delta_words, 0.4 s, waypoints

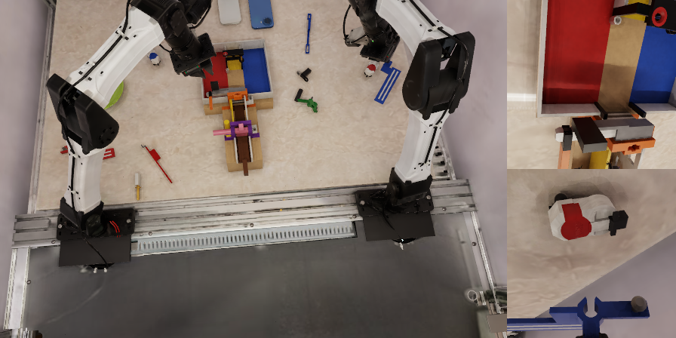R 359 802 547, 49 87 -2, 48 -25 84, 9. L -122 757 475, 27 96 2, 91 -26 33, 18. Camera 912, 0 96 28, 100 0 0

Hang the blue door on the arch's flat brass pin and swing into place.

R left 141 up 65 away 8 tipaway 31 cw 3 tipleft 7 close 9 L up 1 away 53 tipnear 2 tipright 27 open 1
